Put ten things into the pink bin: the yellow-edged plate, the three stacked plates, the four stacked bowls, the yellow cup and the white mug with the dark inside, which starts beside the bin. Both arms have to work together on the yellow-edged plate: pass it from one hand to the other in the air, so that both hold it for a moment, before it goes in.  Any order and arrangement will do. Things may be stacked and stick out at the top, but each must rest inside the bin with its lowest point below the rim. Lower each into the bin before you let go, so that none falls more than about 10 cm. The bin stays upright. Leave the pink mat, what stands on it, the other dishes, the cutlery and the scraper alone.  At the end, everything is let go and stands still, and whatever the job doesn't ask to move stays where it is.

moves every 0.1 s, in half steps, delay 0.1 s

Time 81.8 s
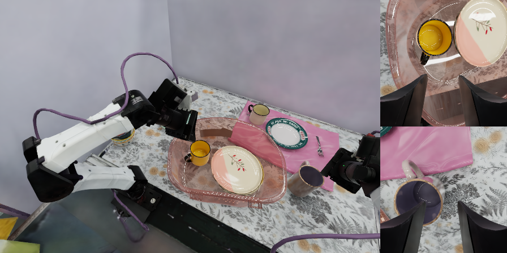C551 R623645313541578548574503432044 L499630345552576540583467455044

L467496549493436488500
L465498548493436488500
L465500548493436488500
L464498547493436488500
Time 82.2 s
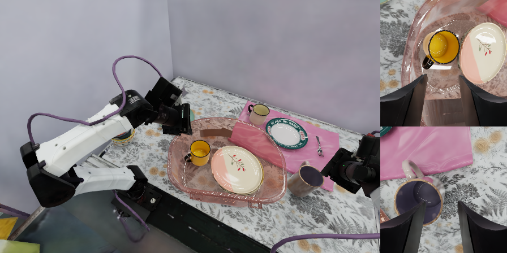C551 R623645313541578548574503432044 L495630351543575549590461482044

L464498547493436488500
L462498548494436489500
L460500549494436489500
L459502547493436490500
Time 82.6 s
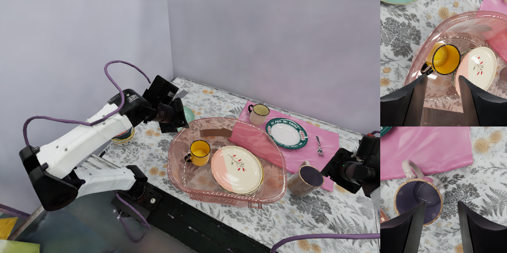C551 R623645313541578548574503432044 L492629357533575557588454509044

L459502547493436490500
L458508545491436491500
L457512543492436493500
L456522544492434493500
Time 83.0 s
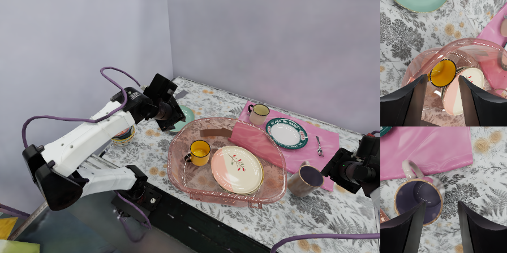C551 R623645313541578548574503432044 L488630364521577561579450535044

L455532543492434493500
L452550542492434493500
L451564540492434493500
L454574541494436492500
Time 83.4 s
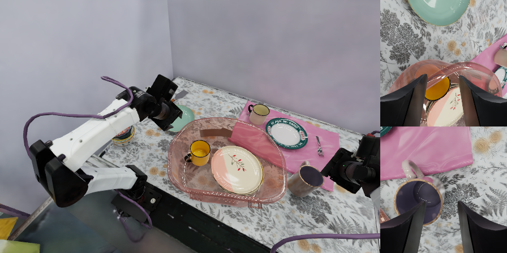C551 R623645313541578548574503432044 L483637369507580560564450559044

L457576543496436493500
L467554536500452496500
L469556535500454496500
L469558535502454495500
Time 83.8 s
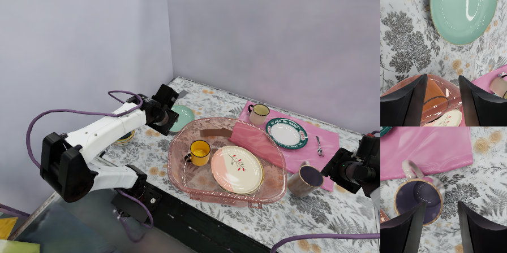C551 R623645313541578548574503432044 L480648373497583556546451574044

L467560531501456497500
L468560529499458498500
L472546529502464499500
L471540527504466500500
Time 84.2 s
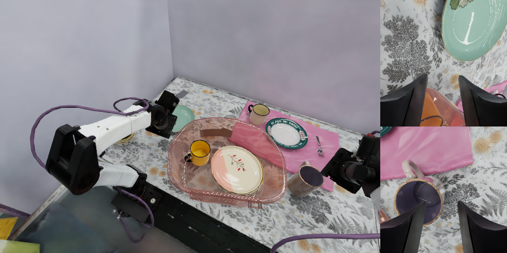C551 R623645313541578548574503432044 L478657376491584553530452582044

L470538521503470501500
L473532517502474504500
L474522514503480505500
L474518511501482506500
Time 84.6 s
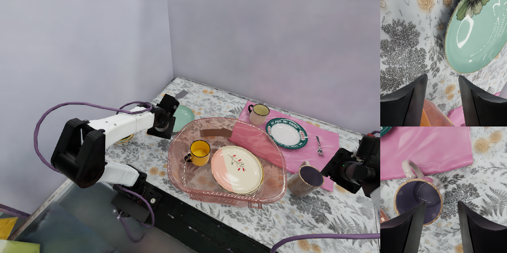C551 R623645313541578548574503432044 L477663378488585551520451585044

L474518507501484506500
L472522506499482507500
L472524504498484508500
L472524504498484508500
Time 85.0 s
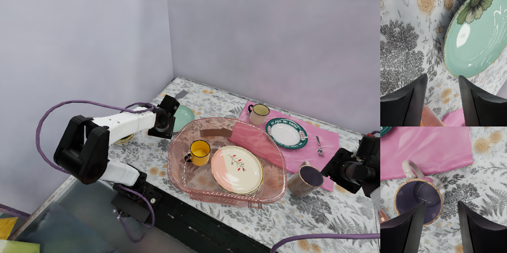C551 R623645313541578548574503432044 L476665380486585551515451586044

L474516503500488509500
L475512500500490509500
L475508500501492511500
L474506498499492512500
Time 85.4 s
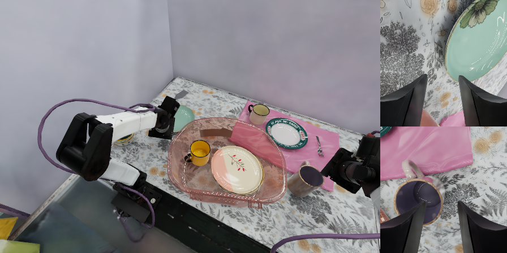C551 R623645313541578548574503432044 L476666380486585550512451586044

L474506498499494512500
L475508495499494512500
L475508495499494512500
L475508495499494512500
L475506495498494513500
L475506495499494510500
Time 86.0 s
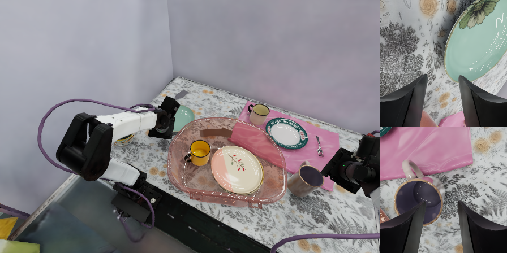C551 R623645313541578548574503432044 L475666381485585551512450586044

L478506496499494510500
L481506494498496508500
L481506494498496508500
L483506493498496508500
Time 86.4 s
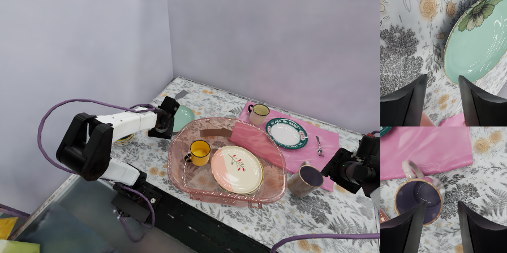C551 R623645313541578548574503432044 L475666381484584551511450586044

L483506493498496508500
L483506493498496508500
L483506493498496508500
L483506493498496508500
L485506492496498509500
L486508491495498507500
L486508491495498507500
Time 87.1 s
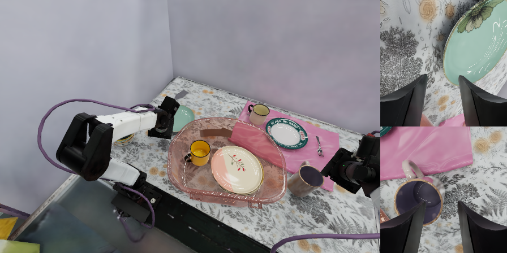C551 R623645313541578548574503432044 L474666381483584551511450586044

L487506493497498506500
L487506493497498506500
L487506493497498506500
L487506493497498506500
L496518505495498507500
L506530515492498511500
L510552531494498510500
L516556546498498505500
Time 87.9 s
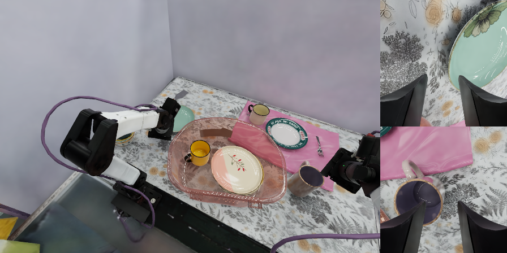C551 R623645313541578548574503432044 L473673381478587545513457589044

L519536553509498500500
L519524551512500496500
L512508539510500497470
L506500528508500498470
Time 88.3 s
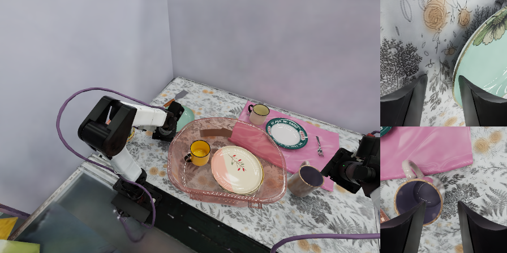C551 R623645313541578548574503432044 L476679386478586546512456589037

L502498517504500500478
L500500504
hold
hold
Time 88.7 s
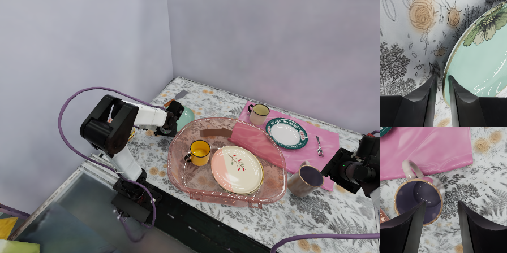C551 R623645313541578548574503432044 L476679388478585548511453588015

L497502499497502504484
L497502499497502504484
L497504495495502503491
L495506491493502504493
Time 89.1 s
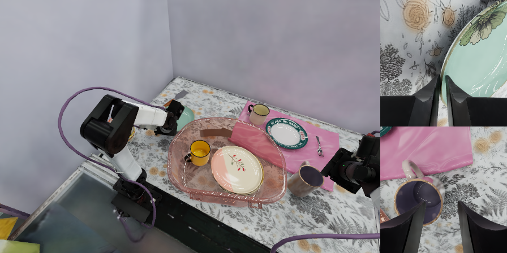C551 R623645313541578548574503432044 L477678389478584550510451586007

L495506491493502504493
L495506491493502504493
L497492495495502503493
L497476499499502503493
L500446509504500500493
L503416519510498497493
L507388521514500497494
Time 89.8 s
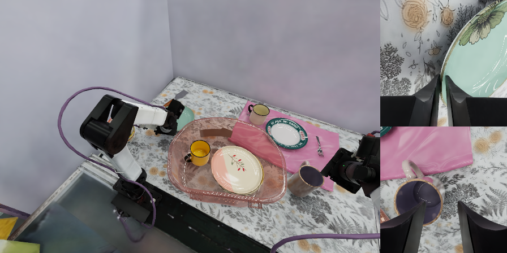C551 R623645313541578548574503432044 L477675390479583551510450586005

L508376519516500496495
L513362511518504495500
L527334520526508489500
L532346530531506486496
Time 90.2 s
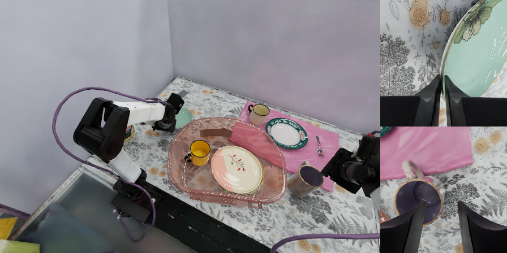C551 R623645313541578548574503432044 L475666387476585546513456589004

L536340521533510485496
L539342504526516486496
L539330488523520488496
L535350497525516487496
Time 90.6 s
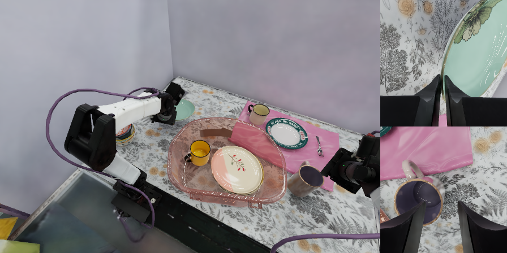C551 R623645313541578548574503432044 L478651385480585549518454587004

L537342496525516484496
L536346487524516485496
L541338476520522487496
L536360487524516485496
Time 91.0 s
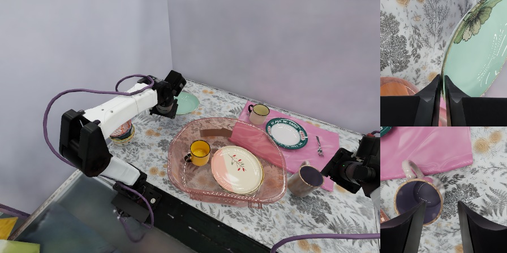C551 R623645313541578548574503432044 L481636381484584552525452584004

L541368478523520483496
L539376468520522482496
L549374451520528482496
L562368442523532479496
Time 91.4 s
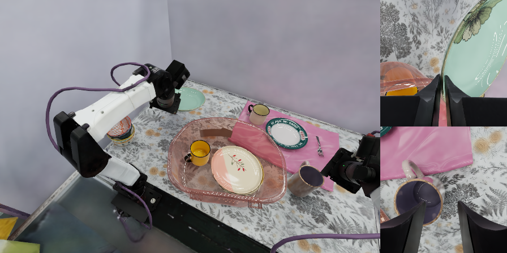C551 R623645313541578548574503432044 L485626375489584553534453582004

L570382435522534477496
L567398434520534478496
L551416452520524478496
L552426454519522476496
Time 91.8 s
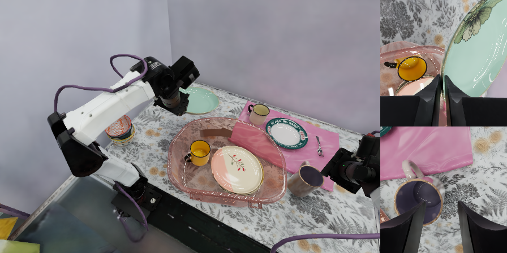C551 R623645313541578548574503432044 L494618363501584554550453573004

L558430451518522474496
L559428454519522472496
L567430452520524469496
L570436453520522466496
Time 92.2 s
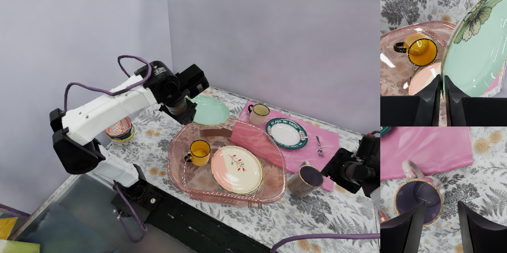C551 R623645313541578548574503432044 L501619353508585552562455564004

L574440451518522465496
L579448448518522465496
L581454452516522466496
L586460454514522467496
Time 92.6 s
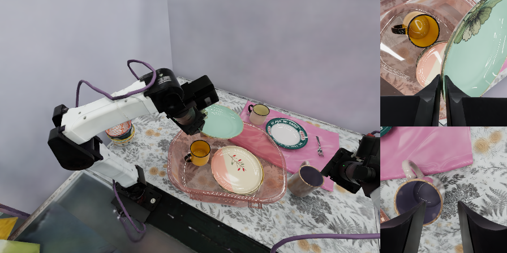C551 R623645313541578548574503432044 L509619342518585550571454553004

L573460475514512467496
L576464477512512468496
L576466482512510468496
L577466479511510469496
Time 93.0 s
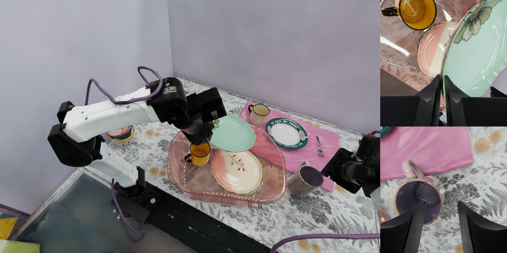C551 R623645313541578548574503432044 L514620335525584547576453544004

L577462479511510469496
L573460484510508467496
L563456491508504468496
L559454496508504468496
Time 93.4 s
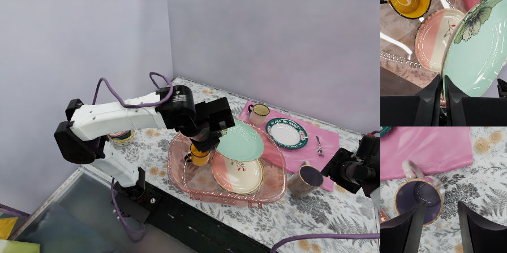C551 R623645313541578548574503432044 L520622329529584546580453538004

L554454498508502468496
L554454496508504468496
L554454494508504468496
L555454493506506469496
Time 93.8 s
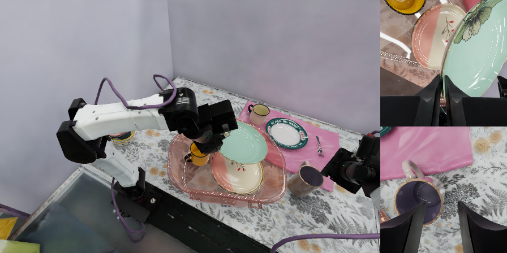C551 R623645313541578548574503432044 L522623328530584545580452536004

L554456494507504471496
L549456499507502471496
L545454499507502471496
L542450502506500469496
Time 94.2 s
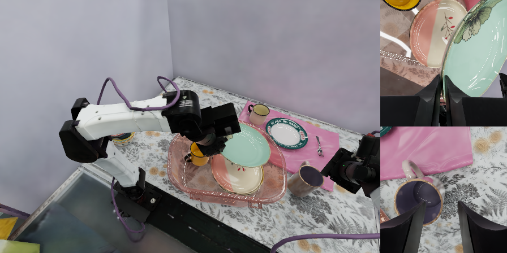C551 R623645313541578548574503432044 L523623327531584545581452534004

L540450503506500469496
L541450505506500469496
L540450503506500469496
L539450504506500469496
L539450504506500469496
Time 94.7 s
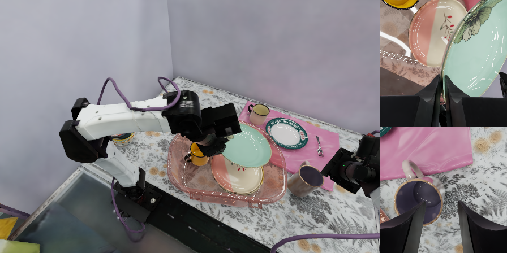C551 R623645313541578548574503432044 L524623327532584545581451534004

L539450504507500471496
L539450504506500469496
L539448504506500469496
L539448504506498469496
L538448502506498469496
L538448502506498469496
L539448504506498469496
L539448504506498469496
L537448505506498469496
L537448505504498470496
L537448505506498469496
L539448504506498469496
L539448504506498469496
L539448504506498469496
L537448505506498469496
L537448505506498469496
L537448505506498469496
L548470504506498469496
L556494504509500470496
R500512500 L562522505509500470496
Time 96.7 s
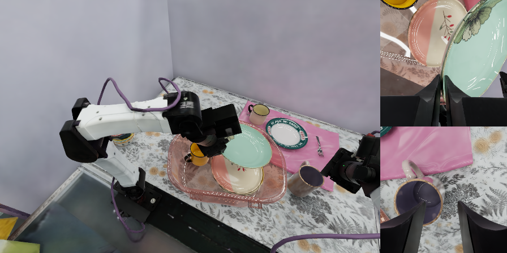C551 R623645313541578548574503432044 L525625327533583545580451533004

R500526500 L562536505512500471496
R500536500 L563532507511498469496
R498554501 L563528507513498466496
R499560503 L564526509512500464496
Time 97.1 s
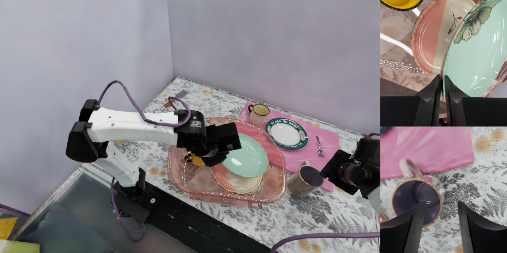C551 R622649312540578547574503432044 L527640326531583546582452531004

R501564506 L560528511512498464496
R504556507 L556530511512498467496
R504546512 L555528509512500467496
R504532512 L556506511512500467496
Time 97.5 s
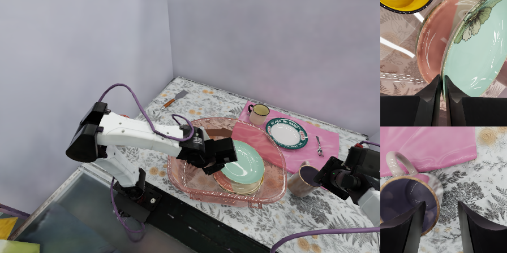C551 R622657312540578547574503432044 L527654326532582547582451530004

R506520511 L552502508511500469496
R504514507 L551498507508500473496
R503512505 L549492507508498473496
R501514502 L545490508508498477496
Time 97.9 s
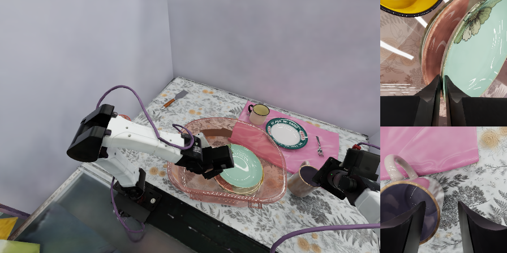C551 R623658313541577549574504432044 L528661326534581548581449528004

R500514500498500501460 L540480508507498478522
R499516498496500502460 L535476506506498481522
R499514498496500502469 L530476504505498484520
R498512496496500502494 L519482501505500488500
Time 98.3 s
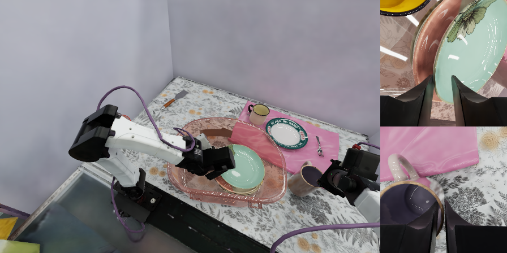C551 R623658313541577549574503433007 L531660327538578549578444528025

R498512496496502502494 L514486501504500491500
R499512498496502502494 L513486500502500492500
R499512498 L513488500502500492500
R497496499498500501494 L498478496502502495500
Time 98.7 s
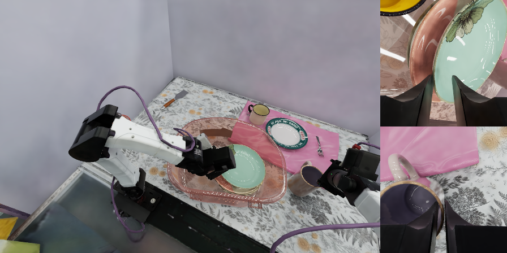C551 R623658313541577549574503433007 L532660327539578550578443528025

R498482501501502502494 L485466492502502499500
R500450504503502501494 L460434497502508508500
R502418508504502500494 L438404504505514518500
R502386512508500498494 L424376518506520528500
R504360525518500495494 L409376529508526541500
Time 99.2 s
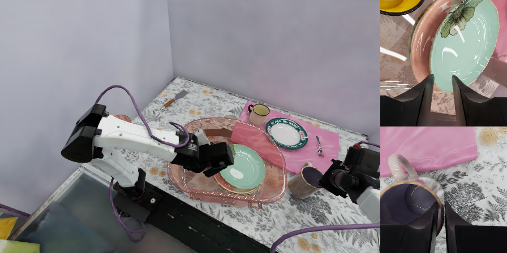C551 R623654312540579546574502432007 L528646327541576550578443524025

R494350523518496495494 L387406536509532554500
R484350517516494496494 L370434533508538562500
R473360512512490498494 L365470527505542561506
R465372510511486499494 L369486523502542554506
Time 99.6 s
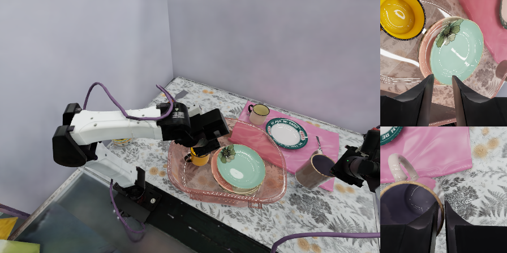C551 R623635315541576550574504433007 L515631336531579552589457513027

R462386505507486501494 L381494519500542546505
R459396504505484502494 L391498518499544541506
R458402507504484500494 L400500517499544537506
R457408509504482500494 L403502518498544535500
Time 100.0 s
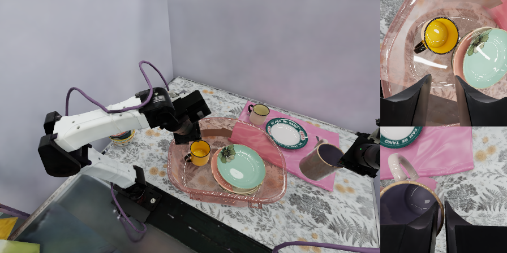C551 R619620316539575554577505437007 L499629343522583551596473501036

R466434509503486501494 L426506506496538527500
R462440509503484501494 L428512505495540528505
R456442510504482500494 L426516506493540529505
R447434515504480500494 L413518515494540531500
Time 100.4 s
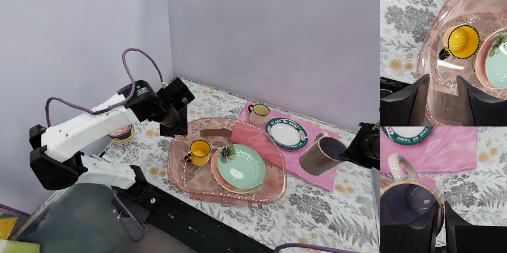C551 R614613316535576554581504442007 L488628348519584551598484490041

R458440516508482498494 L433518506493536524500
R452446517509482500494 L437518505493540524500
R445456516507480501494 L438520506493544524500
R432454516506474499494 L423522517494542526500
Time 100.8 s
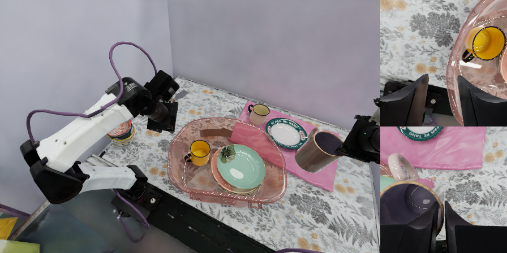C551 R607608317530577557586504449007 L476629353514586549598495481041

R448456517509480500494 L445520507494538519500
R441462518509480500494 L451520506496542518500
R433470518509476500494 L451524510496544518500
R417472524509472500494 L441526521498542517500
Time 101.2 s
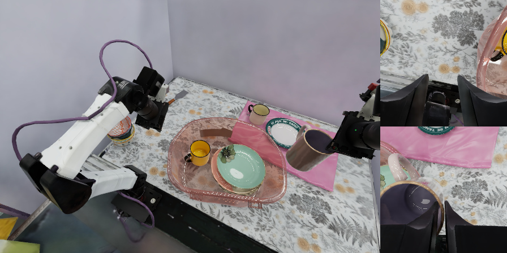C551 R598606319524577559591504458007 L465631356509588547595505471041

R409474526509470500494 L439528526500540516500
R409476526512472501494 L447528528503546514500
R408480527512472501494 L451530531503546514500
R435478523512482501494 L472522524505540509500
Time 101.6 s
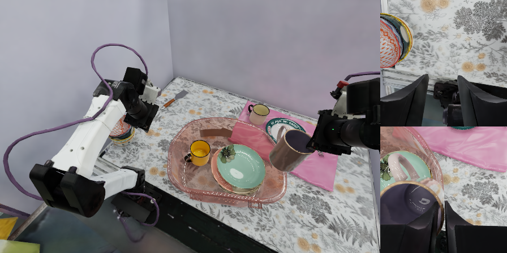C551 R584607321513578561597503476007 L452636360504589545591515462041

R435480526513484502494 L476524527506540506500
R430482531513484502494 L475528529506540506500
R412484534513478502494 L462538532505538509500
R427478533515482503494 L476530527505532504500
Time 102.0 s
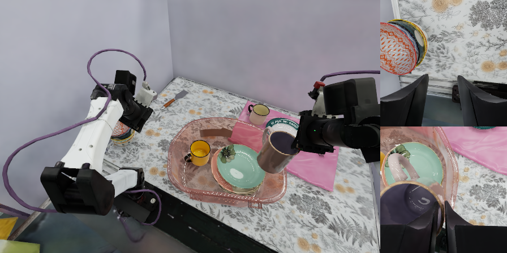C551 R573609322506579561599502487007 L444640363503589546585522453041

R428476534516482505494 L479532529505534504500
R427472537517482507494 L479536532506534503500
R407474539517476507494 L471544534507534505500
R421472535517480507494 L481538528505530502500
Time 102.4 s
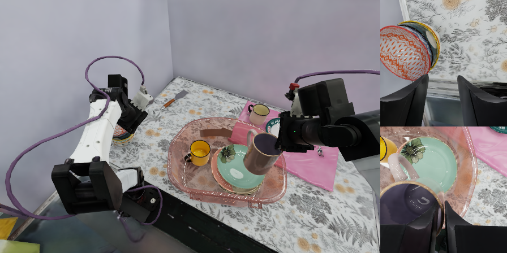C551 R563611324499580560600502499007 L437645366501589546579527446041

R420470536518480508494 L492526527507530501500
R417466536518480508494 L500518525508526498500
R399466536519474510494 L501520522505524497500
R412466534519478510494 L504520516504520495500
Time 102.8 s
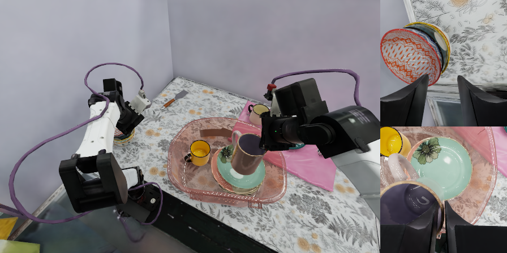C551 R551612326493580560600502510007 L433648368501588548574531440041

R413470533516478509494 L509514513501516493500
R411468532515476510494 L516510509502514492500
R395466534516472512494 L518508508501512490500
R408466527516474512494 L519506506501510490500
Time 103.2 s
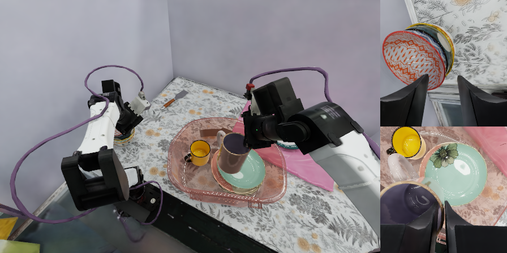C551 R538614329486580558598502521007 L432649369501588548571533438041

R411470525515474510494 L519506506501510490500
R417466524515476510494 L520508503501510490500
R417462524516476512494 L520508503501510490500
R421464522515478510494 L520508503501508488500
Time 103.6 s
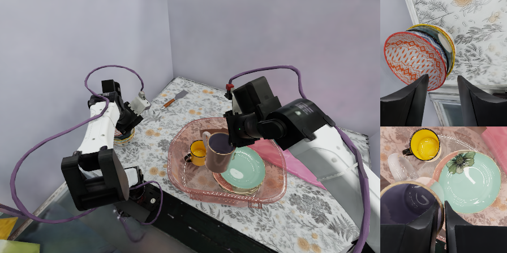C551 R530615331481580557595502530007 L432649369501588548571533438041

R433466518513480511494 L520508503501508488500
R445464516513484511494 L520508503501508488500
R452464512513486511494 L520508503501508488500
R457462512513486511494 L520508503501508488500
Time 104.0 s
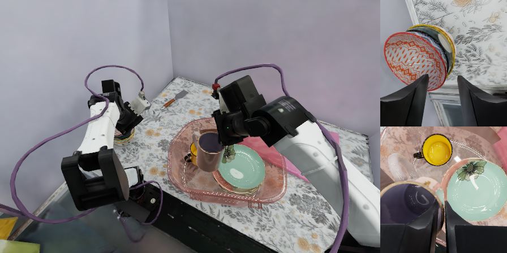C551 R524616332477580555593502535007 L432649369502588548571533438041

R455462513513486511494 L520506503501508488500
R455462513513486511494 L517506502500508491500
R456464510513488511494 L512506501499506494500
R455464509513488511494 L509506500500506496500
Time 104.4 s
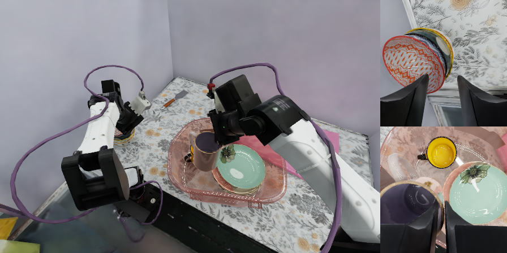C551 R521616333475580555592502539007 L433649370505587549571531437041

R462464509511490512494 L509506500500504496500
R466462509511492512494 L509506500500504496500
R472460511511492512494 L509504500500504496500
R475462509513494511494 L509502500
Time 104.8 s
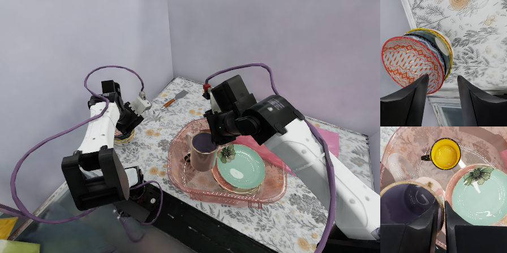C551 R519616333474580555591502540007 L433650370505587548571531436041

R477462508513494511494 L509502500
R479464507511494512494 L509502500
R478464505511494512494 L507502501
R478464505511494512494 L507502501
